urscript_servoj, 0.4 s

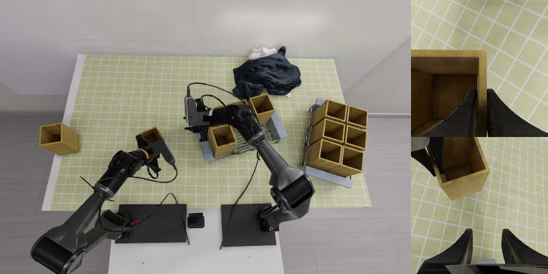R joints 31 97 -92 34 58 -82, 327 21 251, 20 66 -73, 94 9 33, 30. L joints -28 69 -50 -2 46 36, 255 144 167, 43 -22 -87, -84 -44 -31, 6. Camera 3 0 982, 35 -5 -94, -4 -100 4
servoj([0.5494, 1.6921, -1.6095, 0.6006, 1.0087, -1.4299]) # right
rq_move(178) # right
servoj([-0.4888, 1.1982, -0.8757, -0.0339, 0.8030, 0.6254]) # left
rq_move(239) # left

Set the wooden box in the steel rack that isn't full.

servoj([0.5644, 1.7783, -1.6957, 0.6563, 1.0513, -1.5424]) # right
rq_move(179) # right
servoj([-0.5866, 1.2630, -0.9514, -0.0309, 0.7847, 0.6967]) # left
rq_move(255) # left
